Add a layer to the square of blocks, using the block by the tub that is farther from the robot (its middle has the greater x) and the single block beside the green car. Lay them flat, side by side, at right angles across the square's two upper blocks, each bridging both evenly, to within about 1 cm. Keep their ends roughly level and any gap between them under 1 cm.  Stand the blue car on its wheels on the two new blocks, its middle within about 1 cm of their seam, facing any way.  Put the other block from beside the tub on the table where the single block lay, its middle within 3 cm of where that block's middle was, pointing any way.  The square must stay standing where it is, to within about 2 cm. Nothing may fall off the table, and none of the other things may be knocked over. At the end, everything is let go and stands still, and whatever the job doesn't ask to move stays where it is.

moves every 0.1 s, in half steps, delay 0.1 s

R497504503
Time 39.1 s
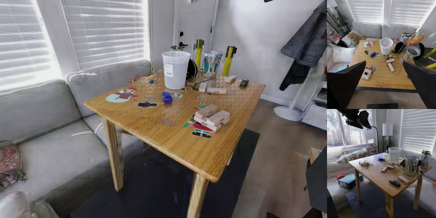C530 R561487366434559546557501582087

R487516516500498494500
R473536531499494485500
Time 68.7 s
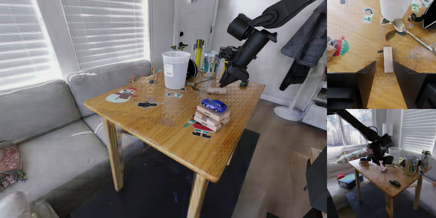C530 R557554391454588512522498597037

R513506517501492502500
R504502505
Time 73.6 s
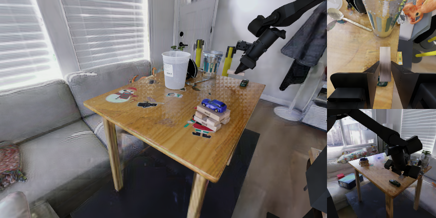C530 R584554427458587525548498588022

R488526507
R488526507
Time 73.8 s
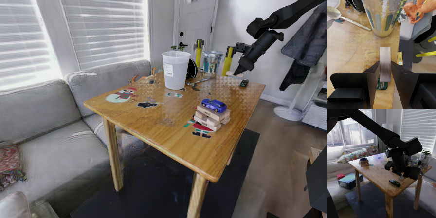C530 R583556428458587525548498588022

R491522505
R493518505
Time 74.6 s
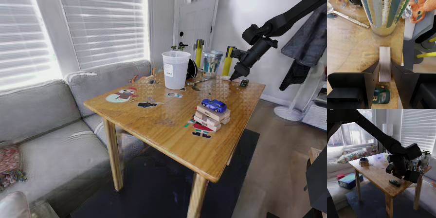C530 R581562429458587525548498588032

R502502499
hold
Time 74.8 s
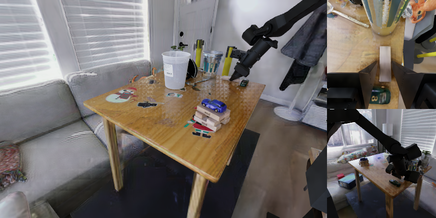C530 R581562429458587525548498588034

hold
hold
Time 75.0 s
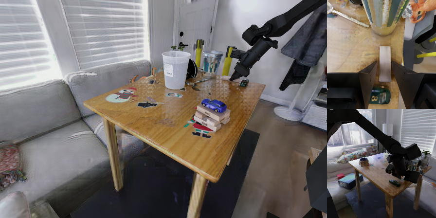C530 R581562429458587525548498588034

R500478500
R499458498
R510432481500500500540
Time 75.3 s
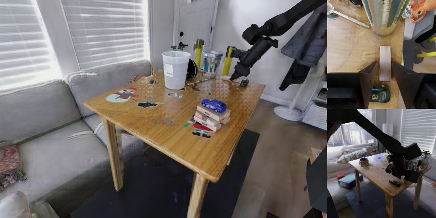C530 R581560429458587525548498588034

R518418461500500500540
R513446472500500500538
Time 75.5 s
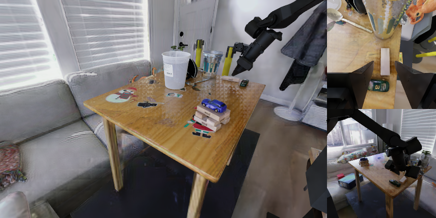C530 R583550425458587525548498587070

R505484490500500500516
R499502498500500500505
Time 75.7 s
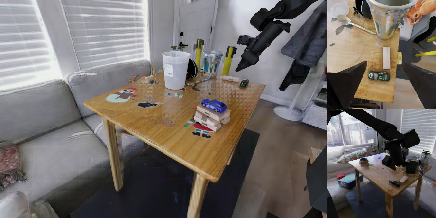C530 R584548424458587526549498587084

hold
hold
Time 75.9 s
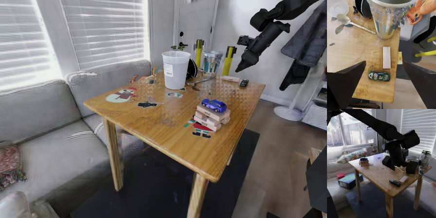C530 R584548424458587526549498587087

hold
hold
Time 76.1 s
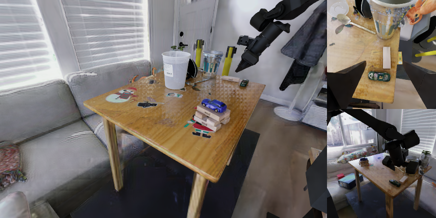C530 R584548424458587526548498587086

hold
hold
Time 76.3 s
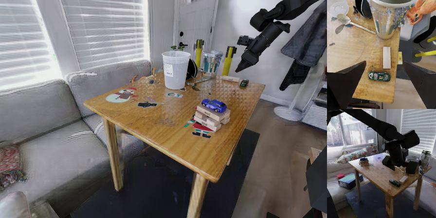C530 R584548424458587526548498587086

hold
hold
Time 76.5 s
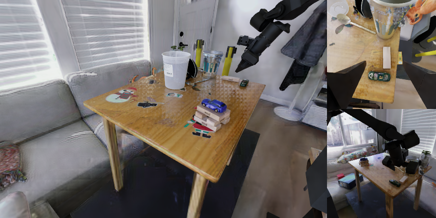C530 R584548424458587526548498587086

hold
hold
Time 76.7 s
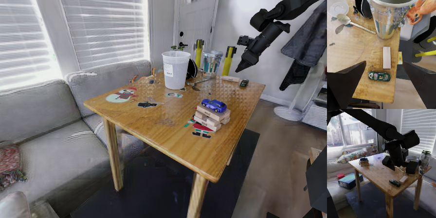C530 R584548424458587526548498587086

hold
hold
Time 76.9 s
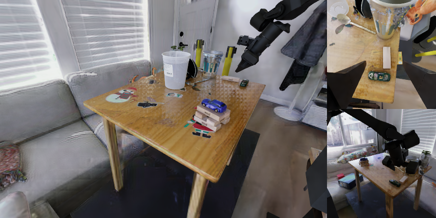C530 R584548424458587526548498587086

hold
hold
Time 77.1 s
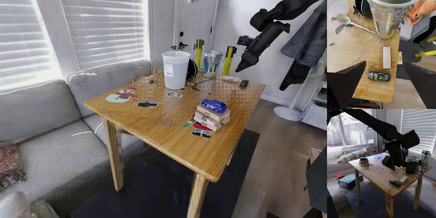C530 R584548424458587526548498587086

done
